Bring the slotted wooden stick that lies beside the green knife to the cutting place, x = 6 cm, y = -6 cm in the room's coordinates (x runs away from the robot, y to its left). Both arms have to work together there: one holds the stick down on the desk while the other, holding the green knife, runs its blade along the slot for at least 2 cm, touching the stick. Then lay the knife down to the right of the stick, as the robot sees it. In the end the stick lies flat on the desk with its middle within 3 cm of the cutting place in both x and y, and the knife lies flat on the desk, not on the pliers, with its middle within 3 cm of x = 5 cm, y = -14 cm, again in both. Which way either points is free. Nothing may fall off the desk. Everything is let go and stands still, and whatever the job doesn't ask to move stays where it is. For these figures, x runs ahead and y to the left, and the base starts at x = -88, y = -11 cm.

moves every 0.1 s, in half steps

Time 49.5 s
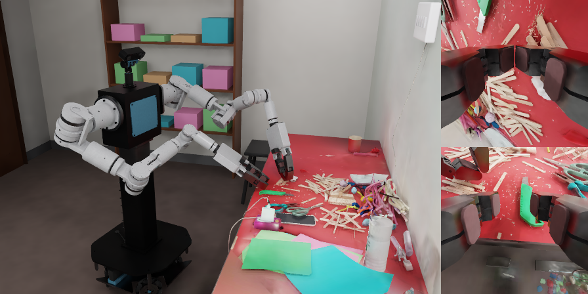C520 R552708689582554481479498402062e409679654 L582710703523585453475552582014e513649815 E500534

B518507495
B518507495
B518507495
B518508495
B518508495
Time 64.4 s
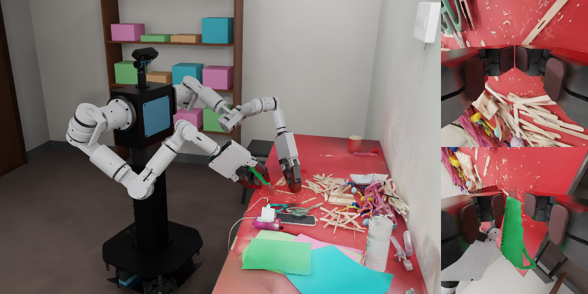C520 R547699673573563526432570521035e411689637 L587715679520584450483553583014e524652797 E500534

L478504485
L479502487
L481502486
L482504487
L486502492e504498503
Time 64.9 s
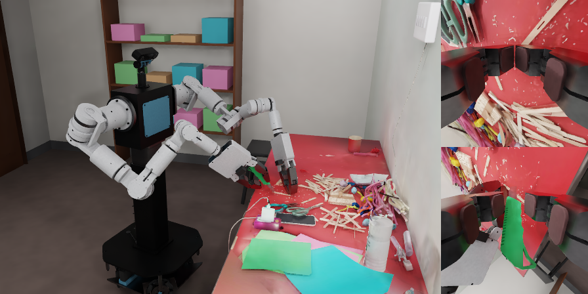C520 R547699673573563526432570521035e411689637 L582715675520584450483553583014e522653795 E500534

L488502491e505496504
L489502492
L487502493
L493502495
L493502495
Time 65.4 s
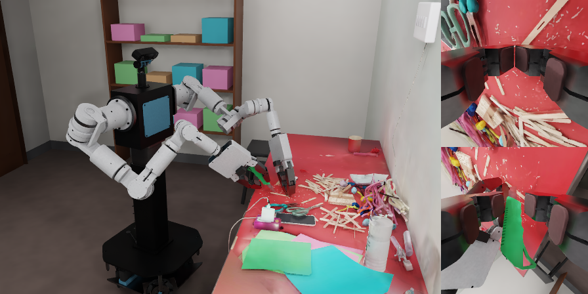C520 R547699673573563526432570521035e411689637 L580715673521584450483553583014e522652795 E500534

L490502494
L489504492
L490504494
L494502497e506494506
L494502497e507492505
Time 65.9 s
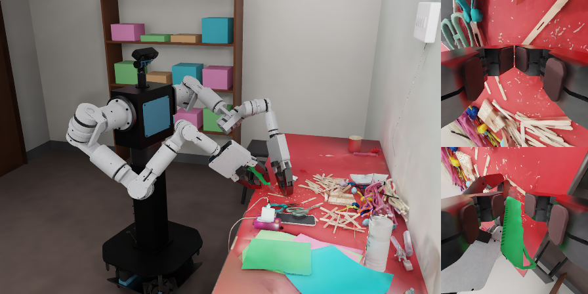C520 R547699673573563526432570521035e411689637 L577715671520584450483553583014e522652794 E500534

L496502497
L494502497
L495502498
L495502498
L496502497
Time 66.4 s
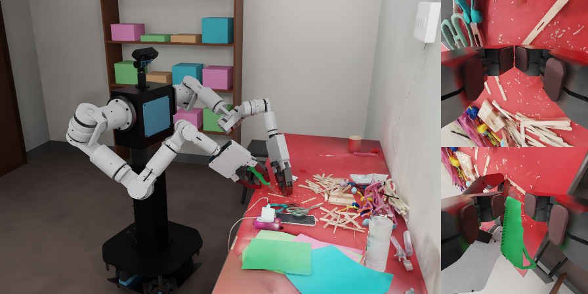C520 R547699673573563526432570521035e411689637 L576715671521584450483553583014e522652794 E500534

L495502496
L494502497
L495502498
L496502497
L496502497
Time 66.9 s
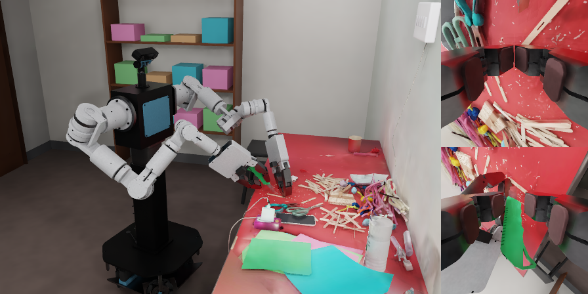C520 R547699673573563526432570521035e411689637 L575715670521584450483553583014e522652794 E500534

L495502498e506494506
L496502497e506494506
L499502498
L496502497
hold
hold
hold
hold
hold
L500500500
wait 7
R507502501
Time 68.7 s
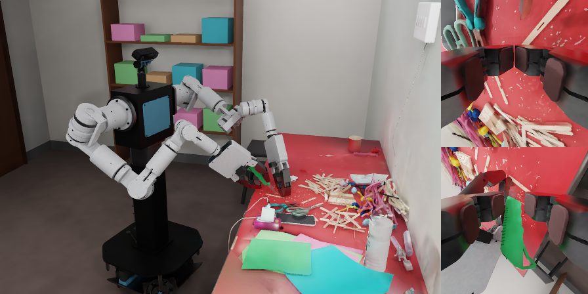C520 R548699673573563526432570521035e411689636 L574715669520584450483553583014e522651794 E500534

R512504500
R510506501 L500502500
R509504500
R507504501e498492485
R507504501e499492482
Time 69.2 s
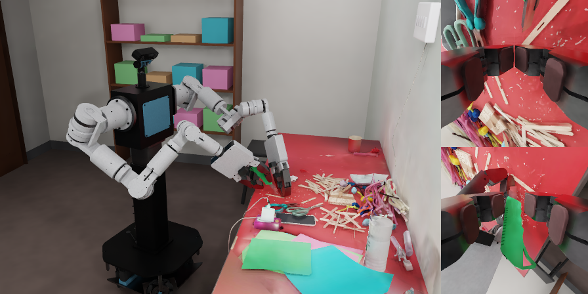C520 R550700674573563526432570521035e411688636 L574715669520584450483553583014e522651794 E500534

R507506496
R506504499
R504504500
R504504500
R504504500
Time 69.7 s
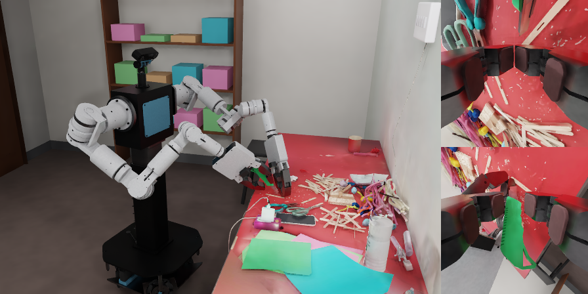C520 R552701673573563526432570522035e411687635 L574715669520584450483553583014e522651794 E500534

R504504500
R503504501
R503504501e498494488
Re498494488
R501506497
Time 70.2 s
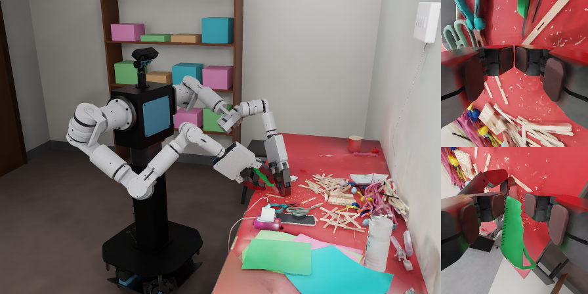C520 R553701674573563526432571521035e411687634 L574715669520584450483553583014e522651794 E500534

R502506499
R502504499
R502504499
R503506501
R503504501 Le506494506
